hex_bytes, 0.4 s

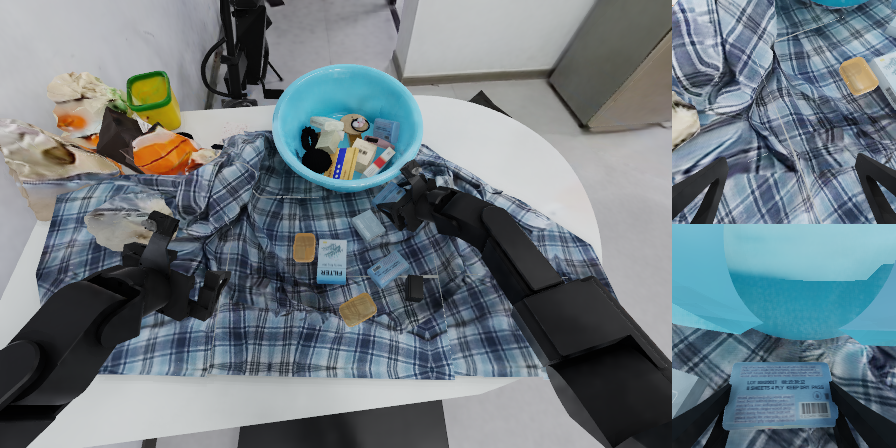R 126 553 387, -59 54 60, 68 -6 73, 68. L -221 453 180, 23 74 63, 94 0 -35, 100. Base. Camera 569, 0 87 50, 100 0 0

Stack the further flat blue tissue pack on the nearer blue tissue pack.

8A47C17AD82D7EC816591800800800800800800011800800800
